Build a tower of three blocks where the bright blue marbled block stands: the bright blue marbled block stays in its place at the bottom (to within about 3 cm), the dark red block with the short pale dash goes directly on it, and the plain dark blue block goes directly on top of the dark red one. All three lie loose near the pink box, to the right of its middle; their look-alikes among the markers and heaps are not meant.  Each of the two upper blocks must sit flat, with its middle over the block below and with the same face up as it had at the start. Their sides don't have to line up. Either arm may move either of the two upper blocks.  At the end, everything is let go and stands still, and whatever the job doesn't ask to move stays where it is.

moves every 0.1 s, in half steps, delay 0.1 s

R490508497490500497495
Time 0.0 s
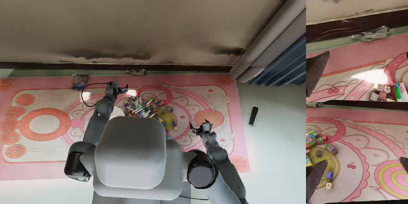C572 R574813321482561577597501523102e597715189 L446811388518560578597500477101e410765242

R480518496477500494495
R462520497467498493489
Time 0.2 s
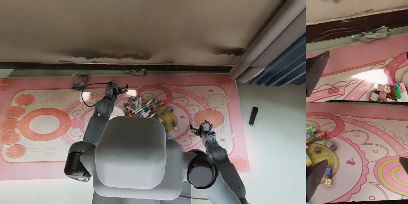C572 R573815320483566573598500522100e598715190 L446811388518560578597500477101e410765242

R454524498459498492491
R448524499457492488486
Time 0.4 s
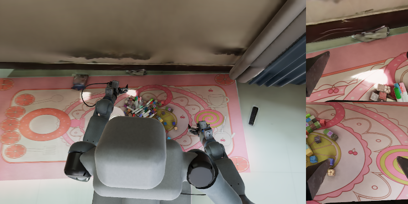C572 R570819318486577563598500522094e600718194 L446811388518560578597500477101e410765242

R446524503457486488490e591514642
R444526503465474487486e630462697
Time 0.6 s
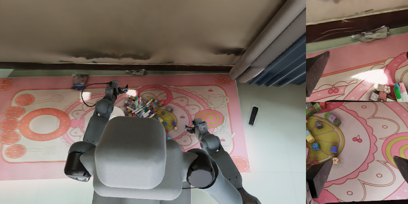C572 R565822317488587548597501523086e606721203 L446811388518560578597500477101e410765242

R455532496470458483490
R455540488479450488486
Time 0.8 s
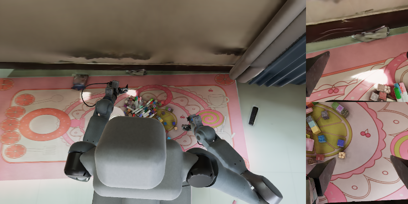C572 R560824317487592536594500533078e618718223 L446811388518560578597500477101e410765242

R459542492487446491490
R461542493491446493486
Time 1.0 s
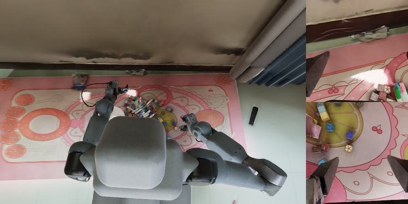C572 R554828316484595528587500550070e623714239 L446811388518560578597500477101e410765242

R461540491495446494490e503494596
R463538491497446494485
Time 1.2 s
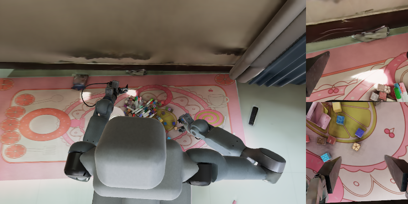C572 R550833315481596522575500566062e624713249 L446811388518560578597500477101e410765242

R457540490498448496490
R457540492498448498486
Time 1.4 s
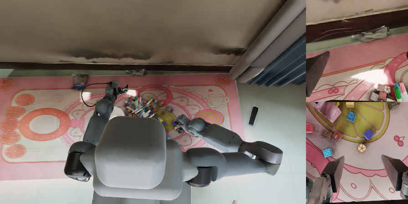C572 R546836313479596517561499579054e623714257 L446811388518560578597500477101e410765242

R461542491498448498490
R461542493500450498491
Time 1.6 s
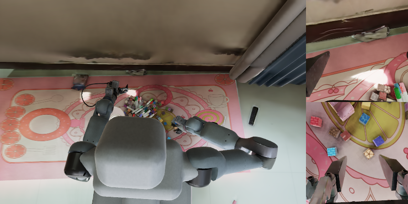C572 R541840312477596512544499590047e622717262 L446811388518560578597500477101e410765242

R459544492500448500500
R461544491500450500500
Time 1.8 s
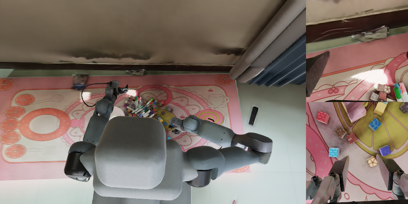C572 R537845312475596508526499596042e619720267 L446811388518560578597500477101e410765242

R469544493500452498500
R475538494500458498500
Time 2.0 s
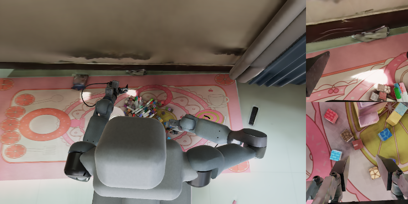C572 R533849311474596503508499600040e616723273 L446811388518560578597500477101e410765242

R482532498500466498500
R490526499500476500500
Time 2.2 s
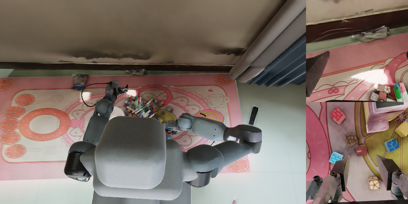C572 R530853310474597499494499600040e613725278 L446811388518560578597500477101e410765242

R496520498500484500500
R502512500500492498500
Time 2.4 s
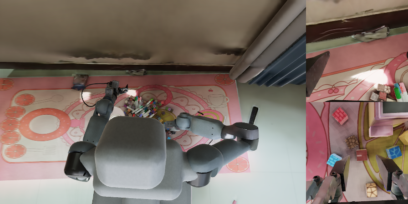C572 R529855310474596497486499599040e612726280 L446811388518560578597500477101e410765242

hold
hold
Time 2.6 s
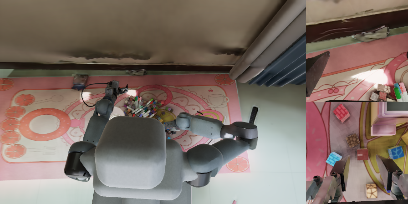C572 R529856310474597497484499599040e611726281 L446811388518560578597500477101e410765242

hold
hold
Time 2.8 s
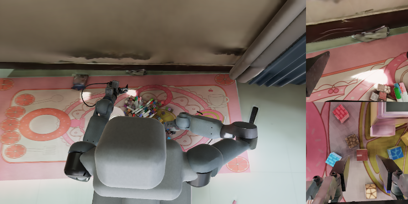C572 R529856310474597497484499599040e611726281 L446811388518560578597500477101e410765242

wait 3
R500516500500502500500
R498532500
R498538496498504500500
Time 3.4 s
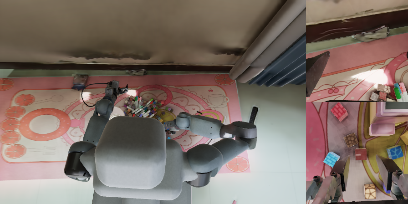C572 R529858311475597497484499599040e610727282 L446811388518560578597500477101e410765242

R498536496
R500526498
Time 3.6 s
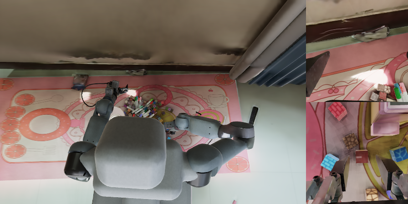C572 R528861310475597497485500599040e609729282 L446811388518560578597500477101e410765242

R500518500
R500510500
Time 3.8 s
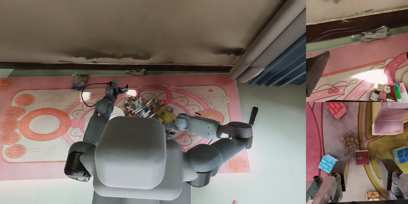C572 R529864310475597496485500599040e608730282 L446811388518560578597500477101e410765242

R500506498
R498502498500500502460
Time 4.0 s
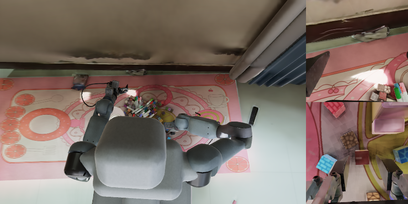C572 R529864310475597496485500599040e607731282 L446811388518560578597500477101e410765242

R498500498500500502460
R500500498500502500472
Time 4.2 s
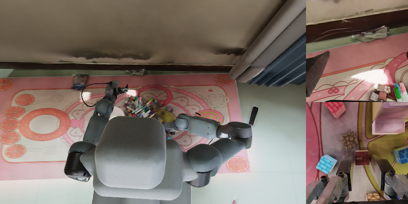C572 R528865310474597496485500599024e607731282 L446811388518560578597500477101e410765242

R500500498500502500482
R500500498500500500482
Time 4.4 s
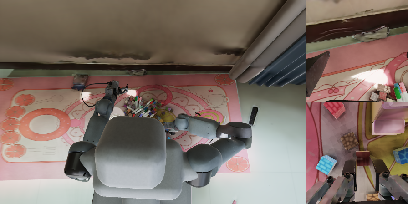C572 R528865310474597497486499599019e607731282 L446811388518560578597500477101e410765242

R500500498500500500482
R500482500
R500462500
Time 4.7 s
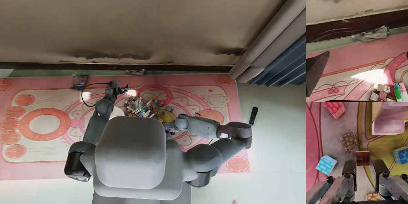C572 R528864310474597497486500599019e608730282 L446811388518560578597500477101e410765242

R501448528500508500490
R501444554500516500490
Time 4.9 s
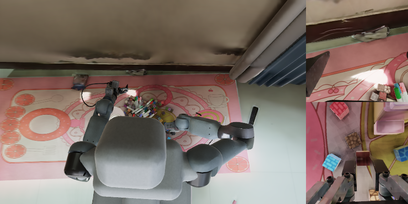C572 R529861310475597496487501599019e609729281 L446811388518560578597500477101e410765242

R502456570504516502490
R504472566504514502490
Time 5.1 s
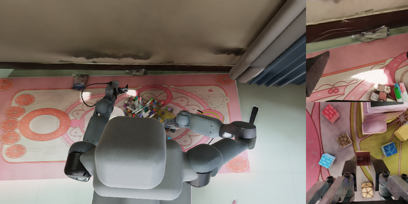C572 R529856315474597498493500600019e610727282 L446811388518560578597500477101e410765242

R504488548500510500490
R503494536500506498490
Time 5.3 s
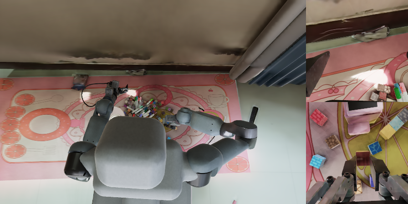C572 R529853320474596499497500600019e610726282 L446811388518560578597500477101e410765242

R500496520
R499496510
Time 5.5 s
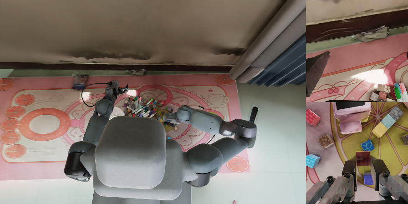C572 R530853323474597500499500600019e610726283 L446811388518560578597500477101e410765242

R501498506
R501498506
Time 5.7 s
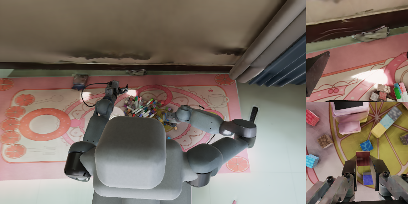C572 R530853323474597500499500600019e610726283 L446811388518560578597500477101e410765242

R499498506
R498498504
hold
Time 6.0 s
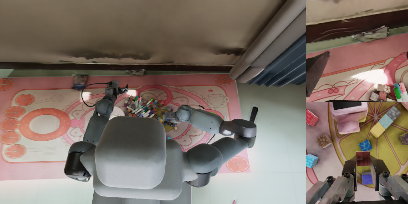C572 R530853323474597500499500600019e610726284 L446811388518560578597500477101e410765242

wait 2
R488512505
R475526510
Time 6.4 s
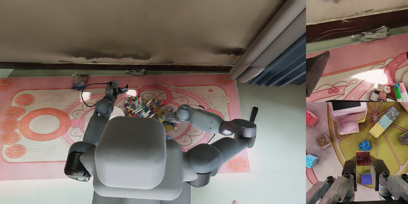C572 R529853324474597500499500600019e609727284 L446811388518560578597500477101e410765242

R477530508
R490530501
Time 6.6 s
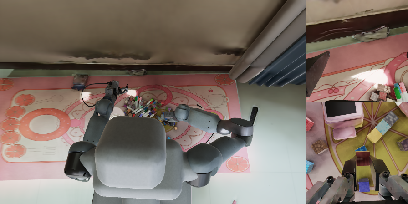C572 R526855325474597500499500600019e607729286 L446811388518560578597500477101e410765242

R500522498
R500516498
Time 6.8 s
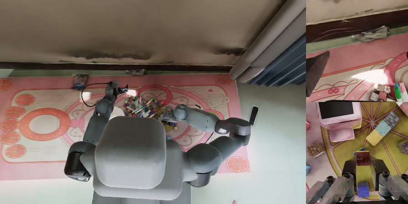C572 R526858326474597500499500600019e605730286 L446811388518560578597500477101e410765242

R500508498500500502514
R500504496500500500513
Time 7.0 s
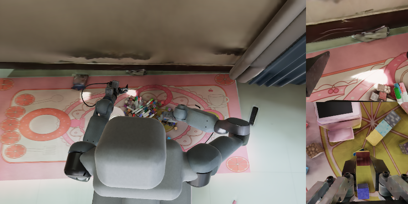C572 R526859326474597500499500600019e605731286 L446811388518560578597500477101e410765242

R500504496500500500511
hold
